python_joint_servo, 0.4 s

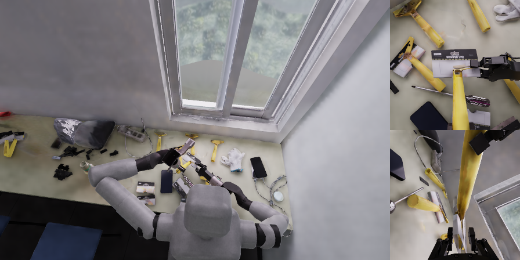R joints 21 32 -69 -90 -30 -4 -21, 418 67 94, 63 78 0, 36 -29 89, 25. L joints -111 55 115 -121 -148 50 51, 353 159 176, 18 -13 -98, -53 -85 1, 28. Camera -99 48 1328, 54 3 -84, 8 -100 1
right.servo_j([0.365, 0.560, -1.198, -1.562, -0.515, -0.074, -0.362])
right.gripper.move(0.025)
left.servo_j([-1.929, 0.965, 2.010, -2.113, -2.580, 0.875, 0.897])
left.gripper.move(0.028)

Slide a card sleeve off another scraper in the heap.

right.servo_j([0.365, 0.560, -1.198, -1.562, -0.515, -0.073, -0.363])
right.gripper.move(0.023)
left.servo_j([-1.863, 0.837, 2.007, -1.980, -2.524, 0.849, 0.840])
left.gripper.move(0.000)
